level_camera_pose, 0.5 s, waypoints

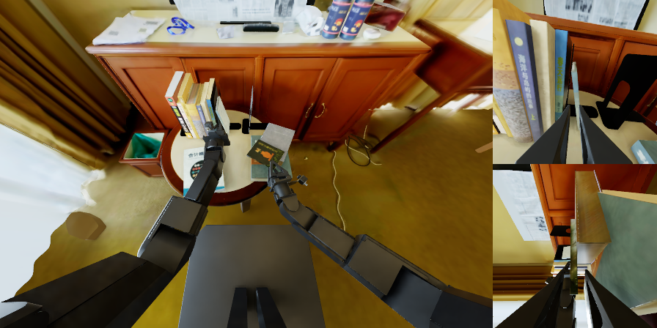R 106 482 268, -26 0 97, 0 100 -1, 32. L -120 455 454, 0 0 100, 99 -13 0, 14. Base. Camera 565, 1 87 49, 100 -1 0
R526620317474500597500600499032 L470614364500500600599487500014 B500500500

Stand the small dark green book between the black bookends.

R526620317474500597500600499000 L470614362501506600599485500013
